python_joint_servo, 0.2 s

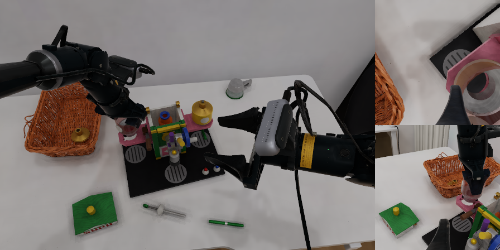R joints 12 84 -21 -60 -55 18, 263 -89 307, 46 83 -30, 89 -45 12, 67. L joints -24 124 -91 0 45 3, 437 101 175, 23 -12 -97, -50 -87 -2, 56. Camera 8 -5 695, 60 -7 -80, -11 -99 0
right.servo_j([0.217, 1.462, -0.364, -1.051, -0.960, 0.307])
right.gripper.move(0.067)
left.servo_j([-0.427, 2.157, -1.596, -0.001, 0.778, 0.049])
left.gripper.move(0.056)

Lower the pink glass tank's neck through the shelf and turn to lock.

left.servo_j([-0.418, 2.158, -1.585, -0.013, 0.780, 0.056])
left.gripper.move(0.016)
